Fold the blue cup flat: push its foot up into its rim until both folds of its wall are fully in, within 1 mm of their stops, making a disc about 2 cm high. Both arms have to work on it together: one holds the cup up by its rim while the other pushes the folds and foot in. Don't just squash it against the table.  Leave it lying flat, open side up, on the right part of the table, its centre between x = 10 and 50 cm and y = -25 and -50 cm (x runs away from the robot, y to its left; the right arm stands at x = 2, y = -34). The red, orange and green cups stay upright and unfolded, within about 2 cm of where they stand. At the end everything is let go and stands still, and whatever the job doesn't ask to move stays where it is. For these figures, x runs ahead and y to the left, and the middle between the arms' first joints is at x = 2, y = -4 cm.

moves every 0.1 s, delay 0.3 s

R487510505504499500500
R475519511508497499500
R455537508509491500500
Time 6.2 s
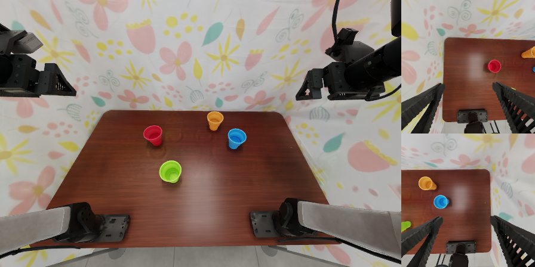C554 R581555323500589546600500500082 L408554320501588548600498502081

R446542507511487500500
R443547508512485501500
R443549511513484502500
R450557512511486502500
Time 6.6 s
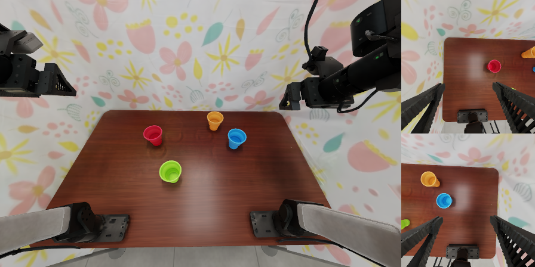C554 R570566322496589546600500509082 L408554320501588548600498502081

R455562510509487502500
R471555506505492501500
R483546503502496501500
R492522507503500501500
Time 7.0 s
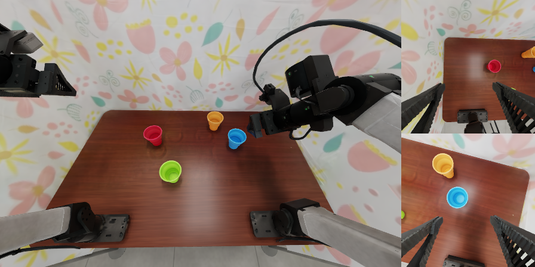C554 R553588320486588546596500529082 L408554320501588548600498502081

R495509508504501501500
R496499507505500501500
R497498505504500501500
R498500502
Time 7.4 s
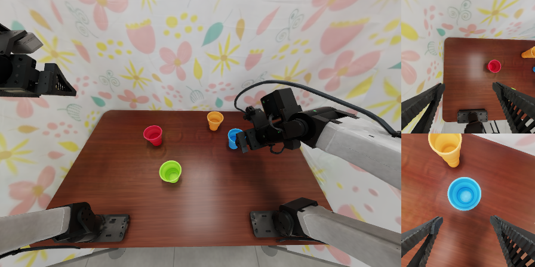C554 R548604319484589543594500534082 L408554320501588548600498502081

hold
hold
hold
hold
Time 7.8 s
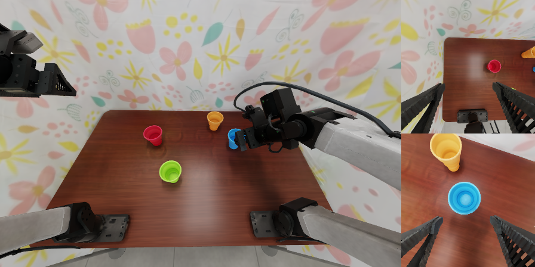C554 R547603321484587546594500534082 L408554320501588548600498502081

hold
hold
hold
hold
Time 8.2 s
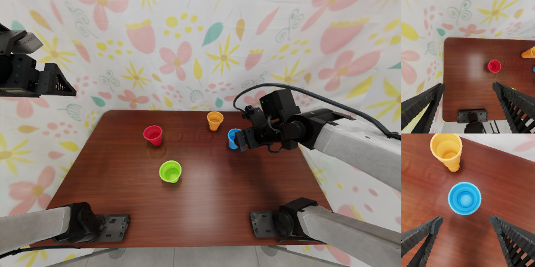C554 R547603321484587546594500534082 L408554320501588548600498502081

hold
R497507504502500501500
R494514508504501502500
R492522513503501501500
R491524519
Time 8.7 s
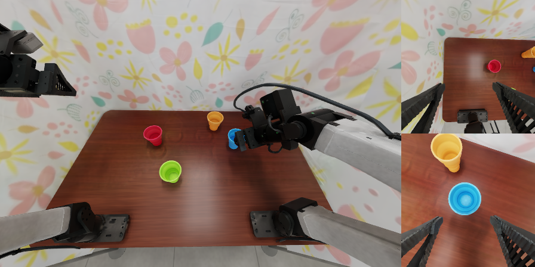C554 R547603321483587547594500534082 L408554320501588548600498502081

R489521526500500500500
R489516529
R490508526500500500500
R490498524
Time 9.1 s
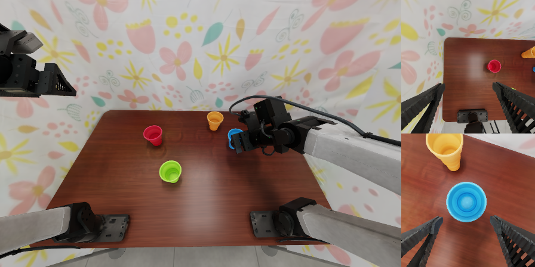C554 R545610323483587547594500534082 L408554320501588548600498502081

R492492520503500501500
R495493514
R497496509
R498497507
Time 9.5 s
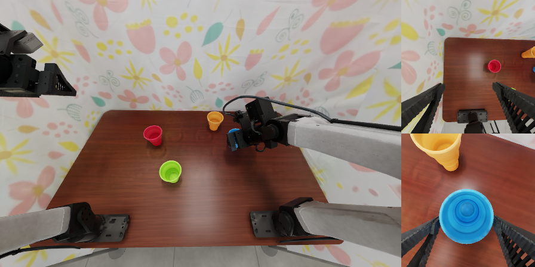C554 R543616328484588545594500534082 L408554320501588548600498502081

R498497507
R498497507
R498497506
R499498503
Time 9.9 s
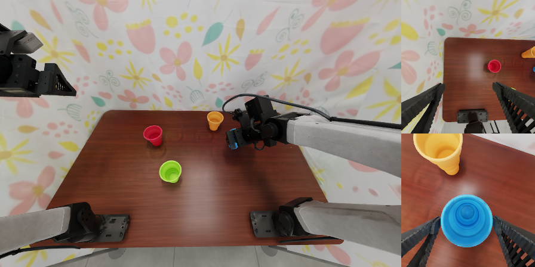C554 R542615329484587546594500534082 L408554320501588548600498502081

hold
hold
hold
R500500500500500500460
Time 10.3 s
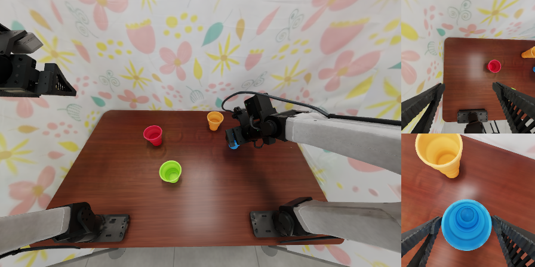C554 R542614331484587546594500534082 L408554320501588548600498502081

R500500500500500500460
R500500500500500500460
R500500500500500500460
R500500500500500500460
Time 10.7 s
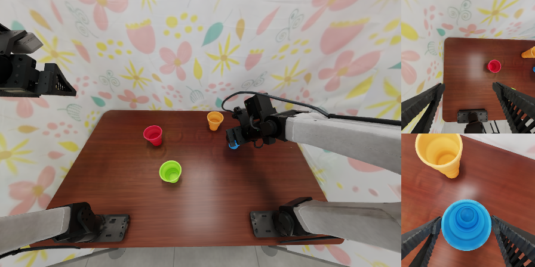C554 R542614331484587546594500534077 L408554320501588548600498502081

R497485497498501502490 L513499505509504497460
R493470494497502504490 L526499510517509495460
R487459496500505516490 L541503505524515492460
R483455496504509527490 L551501501528519489460
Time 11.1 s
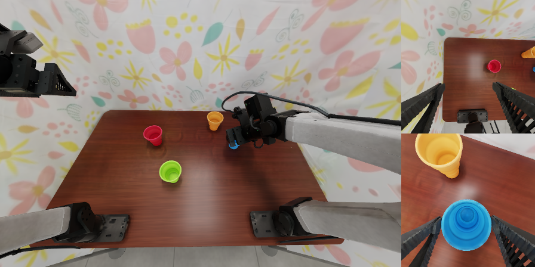C554 R542614331484587546594500534077 L408554320501588548600498502081

R483461492503510533490 L553500498529521487466
R482467492502510536490 L553499499529522487489
R481474491500509537490 L550499501528523486500
R479476490499507539490 L549498500527524486500
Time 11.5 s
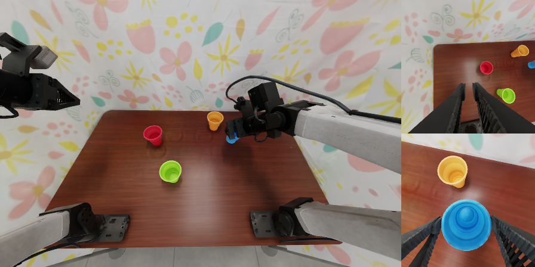C554 R538602332475582551595511528077 L418559318514578561599492488006

R477473491499505540490 L547495500527525486500
R476470492500503541490 L548493499527526487500
R475469492500500541490 L547492498527527487500
R475468491499498541490 L546491497527527487500
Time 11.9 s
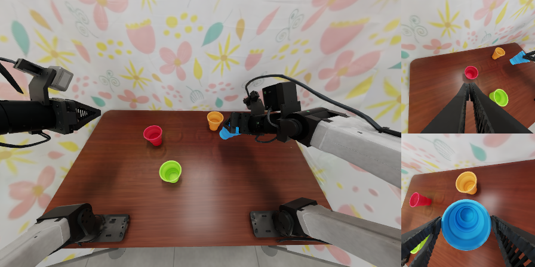C554 R534595330456570556589542518077 L432565314536560571593485465000

R474467490499495540490 L545489496527527488500
R473465489499493540490 L546487495528527488500
R473465487498490539490 L546484494529528488500
R473464486498488538490 L545482493530528488500
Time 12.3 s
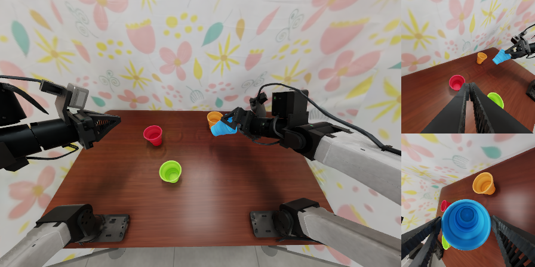C554 R528589328436551557568572512077 L445569313559540570580484442000

R473465484496485536490 L545482492531528488500
R472468481495483534490 L546482491532528488500
R470475478493480531490 L549491493526526489500
R467480474492478527490 L549498496522524490500
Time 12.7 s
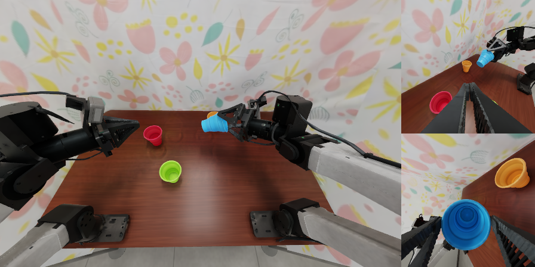C554 R521583326421531553542590511077 L456571311577521560563489423000

R470489477493480520490 L545502498513518493500
R475495479494484513490 L539505499507513496500
R486494484499490508490 L523493498507507496500
R494493488502494505490 L511488502507502497500
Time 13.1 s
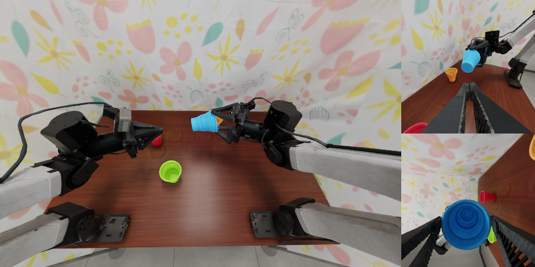C554 R512581324408511539512599502077 L472578311592507538539495408000

R500492491504496504490 L503484504507499497500
R501496492503497502490 L502485504506499497500
R501498492502497501490 L501487504505499497500
R501500493502498501490 L501488504504500498500
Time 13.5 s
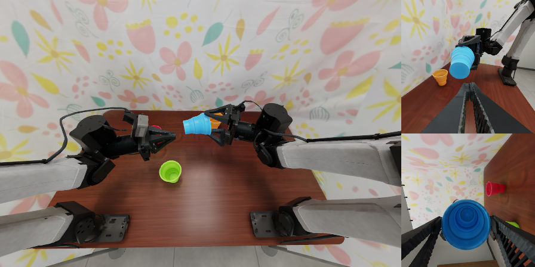C554 R506580321404503528502600496077 L482583309596505526526495404000

R501500493 L501491503503500498500
R501500495 L501495502
R501499498
L500502500
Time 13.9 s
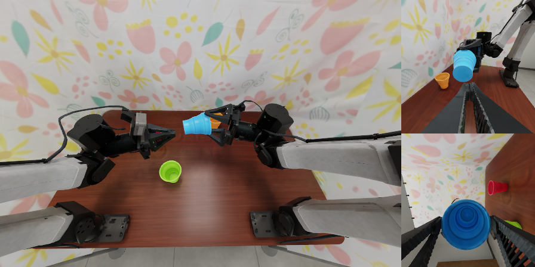C554 R506579320404501526500600497077 L482580310596501527527499404000

L500503500
L500503500
L500502500
hold
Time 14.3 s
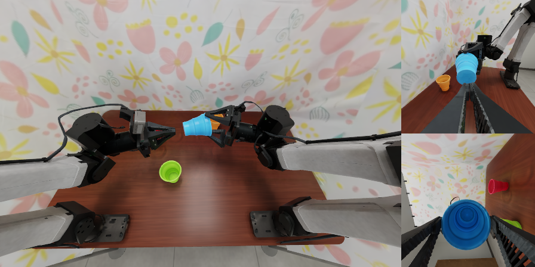C554 R506579319403500525500600498077 L482579310596500527527500404000

hold
hold
L505503503
L510505506
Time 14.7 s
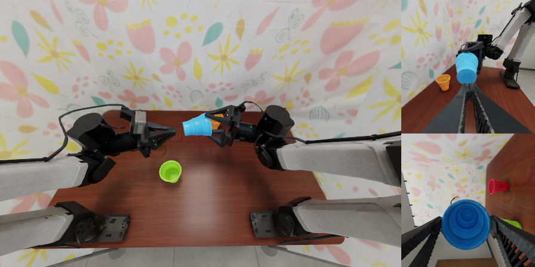C554 R506579319403500525500600498077 L482579310596500527527500404000

L516505508
L518501509
R498500496500498500490 L517495508
R496500493500496500490 L516494508503499499500
R493500484500491500490 L513494505
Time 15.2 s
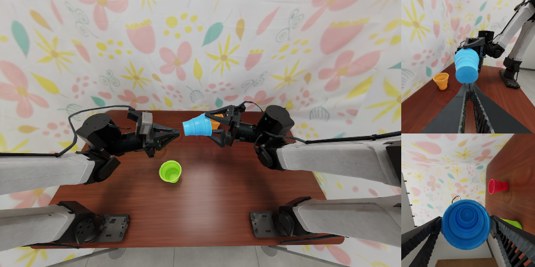C554 R506579319403500525500600498077 L485582311597502526526498404000

R488500475500486500490 L513493502502501499500
R484500466500481500490 L515493500502502499500
R481499458500477500490 L517492498503504499500
R480499453501474500490 L520491498503504499500
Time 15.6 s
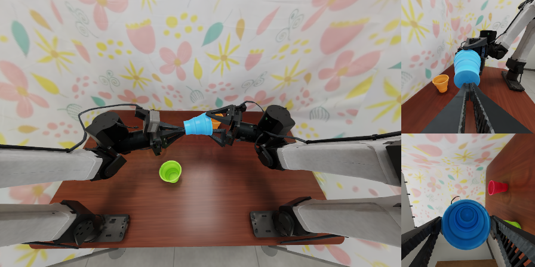C554 R507579319404500527500600498077 L489582313596502527527498404000

R478499448501471500490 L522490497503505499500
R478499448501471500490 L527490498503505499500
R478499448501471500490 L531490499503505499500
R478499449501471500490 L533490500503505499500
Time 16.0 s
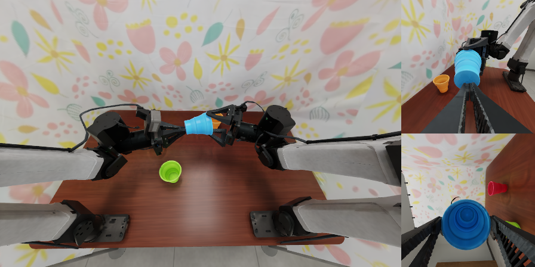C554 R507579320404500527500600498077 L489582314596502528528498404000

R478499449501471500490 L533490501503504499500
R480499450501472500490 L530490502503504499500
R482499454501474500490 L526490504503502499500
R480499453501473500490 L528490503503502499500
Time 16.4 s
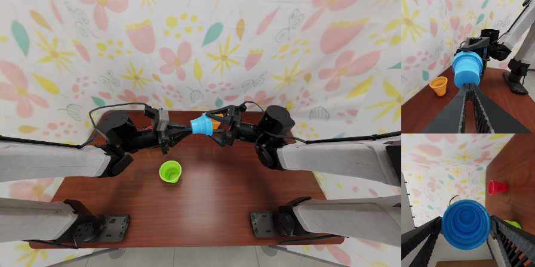C554 R506579319404500527500600498077 L494582314596502527527498404000

R479499452501473500490 L528490502503502499500
R479499452501473500490 L527490502503502499500
R480499452501473500490 L524490501503502498500
R483499456501475500490 L517491502503501498500
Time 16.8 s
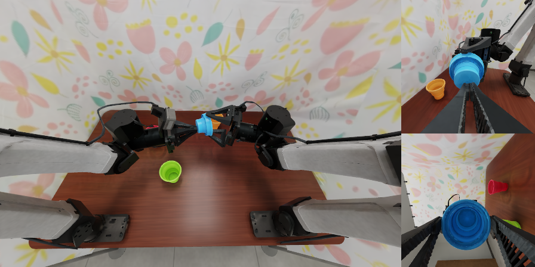C554 R506579319403500526500600498077 L499582315597502526526498403000

R484499458501476500490 L514491503503500498500
R484499458501476500490 L513491503503500498500
R483499457501476500490 L513491503503500499500
R483499457501476500490 L513491503503500499500
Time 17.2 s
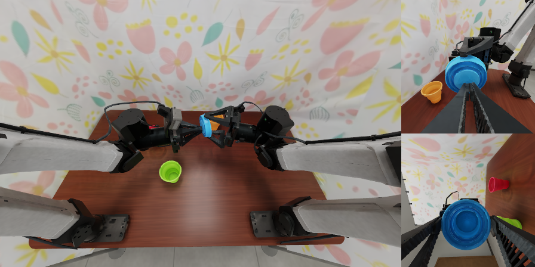C554 R505579317403500523500600498077 L503582315597502524524498403000

R483499457501476500490 L513491503503500499500
R483499457501476500490 L513491503503500499500
R483499457501476500490 L513491502503500499500
R491499476500486500490 L505492504502498499500
R498499495500497500490 L497495507502497499500
R515514502500507491490 L481496497502500499500
R533529509501516483490 L464497487501502500500
R548534507504521476490 L449497480501502500540
R554537506506523471490 L444497476501503500540
R550537501506520468490 L454499480501502500540
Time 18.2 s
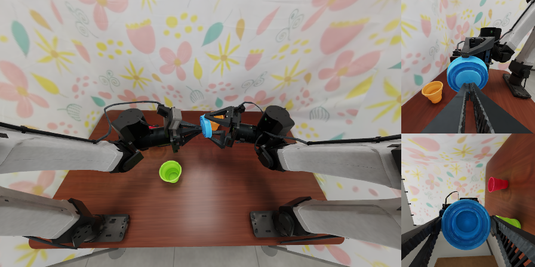C554 R507580317403503525503600499077 L501582315597502525525498403000

R548537498505518465490 L463504486500500501540
R546538498503516463490 L480506488498502501536
R545533500503514462490 L491507490498503501517
R543525502504510461490 L498507491498503501500
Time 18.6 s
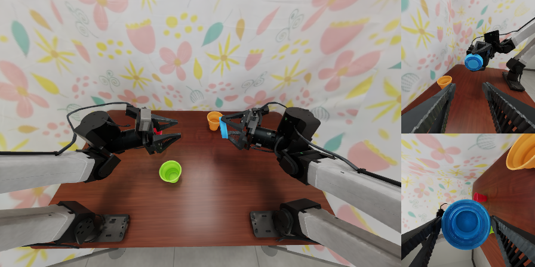C554 R523583318414519548526596508077 L483579313596499529529501404054

R543521502504508460490 L499507492498502501500
R542522501503505459490 L499507493498502501500
R541522500501504459490 L499506494
R540522500500501459490 L499504495
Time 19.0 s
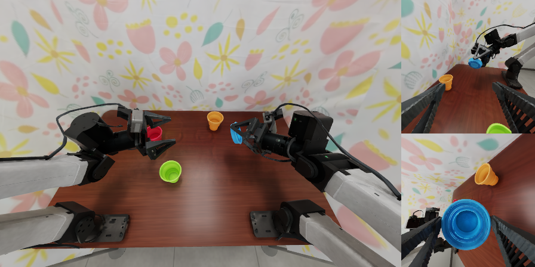C554 R535590318433542561557582506077 L480579312596499529529501404080

R540522501499500459490 L499503497
R538524502497498459490 L499501499
R537525502495496460490
R532525505495494461490
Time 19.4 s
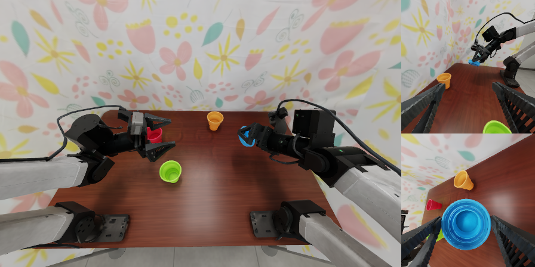C554 R546596318455562564583556505077 L480580310596500527527500404080

R527524507495492463490
R520530510496492469490
R517536512497492475490
R512541510499495484490
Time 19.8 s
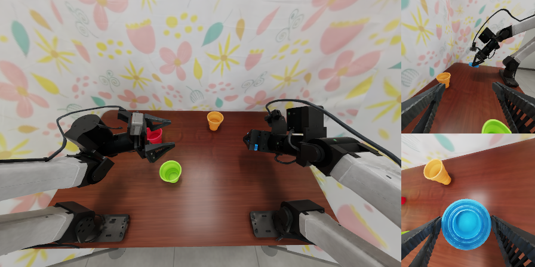C554 R555605319478578559597523506077 L480581310596501527527499404080

R508546504499497491490
R505538500499498495490
R503527501500499497490
R502515504
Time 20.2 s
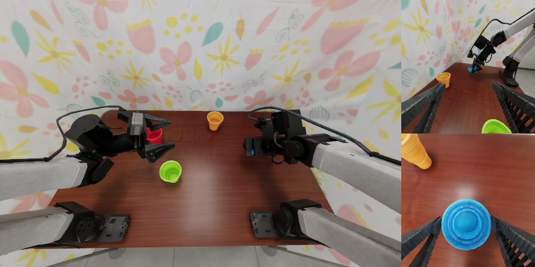C554 R560618320491585552599503512077 L480581310596501527527499404080

R502511503501500498490
R503509501
R503509499498500498490
R503507498498500498490
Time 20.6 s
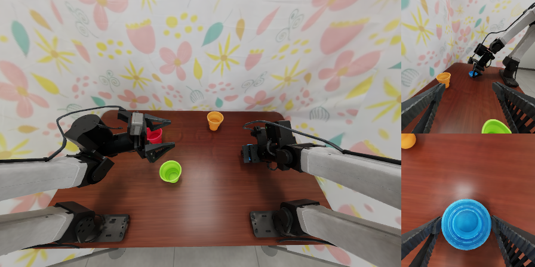C554 R560627319492586550599501513077 L480581310596501527527499404080

R502506497498500498490
R502505497498500498490
R503505497498500498490
R503505497498500498490
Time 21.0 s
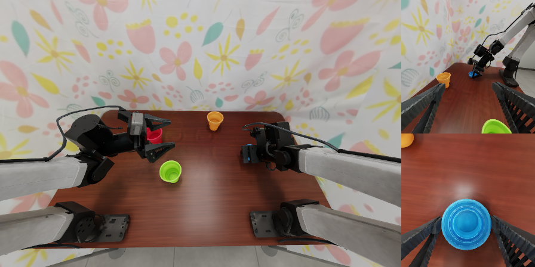C554 R560628319492586551599501513077 L480581310596501527527499404080

R503505497498500498490
R502505497498500498490
R502503498
R501502499
R501502499
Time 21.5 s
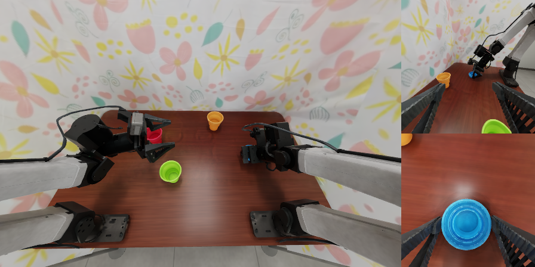C554 R560629319493586550599501513077 L480581310596501527527499404080

R501502499
R501502499499500499514
R501501499499500499505
R501501499
R500500499
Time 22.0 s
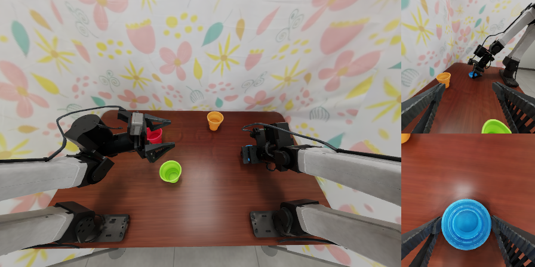C554 R560629319493586550599500513077 L480581310596501527527499404080

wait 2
R502496486495500499500
R504494472490500498500
R505476467491500499500
R504460468494500500500
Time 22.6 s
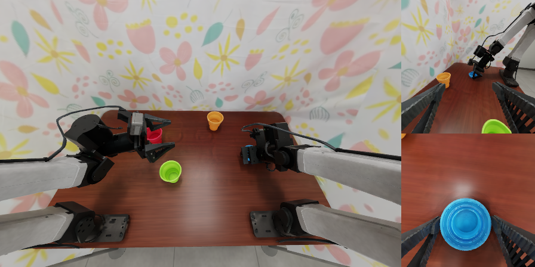C554 R561630318494587549599499513081 L480581310596501527527499404080

R501447482501500501500
R500444492505500502500
R500466494
R499486493
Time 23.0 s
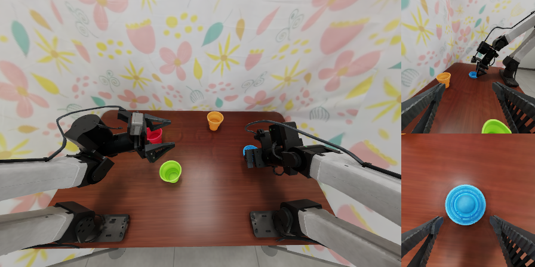C554 R562622311495588546599499513081 L480581310596501527527499404080

R499498493496499501500
R499499496
R499497499
R498495501
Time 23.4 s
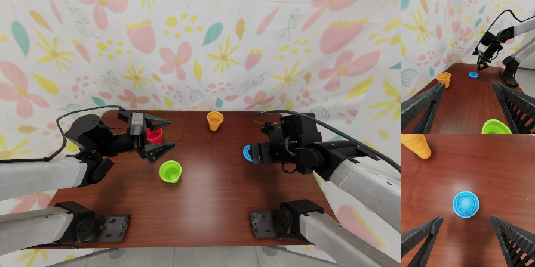C554 R562611310495586550599499512081 L480581310596501527527499404080

R497494502
R498495502
R498496502
R499499501
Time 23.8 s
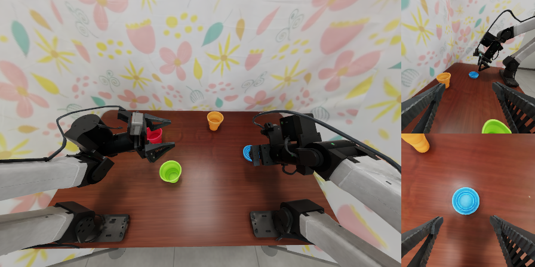C554 R562611309495588548599498513081 L480580310596501527527499404080

hold
hold
hold
hold
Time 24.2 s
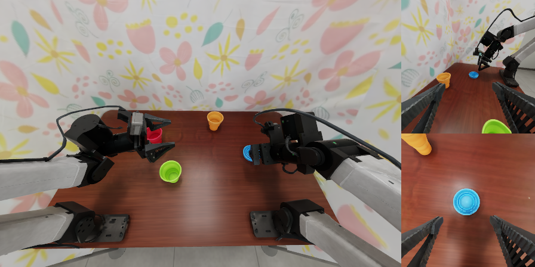C554 R562611309494587548599499513081 L480580310596501527527499404080

hold
hold
hold
hold
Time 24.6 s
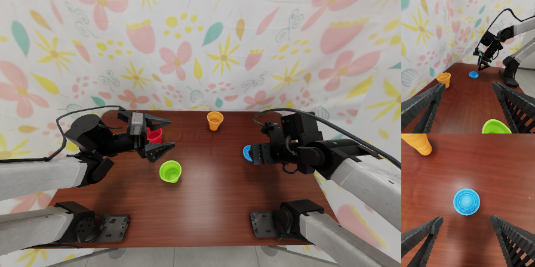C554 R562611309494587548599500514081 L480580310596501527527499404080

hold
hold
hold
hold
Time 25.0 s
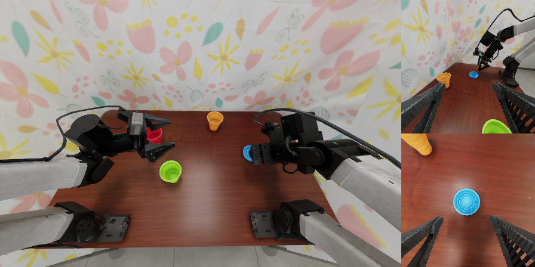C554 R562611309494587548599499514081 L480580310596501527527499404080

hold
hold
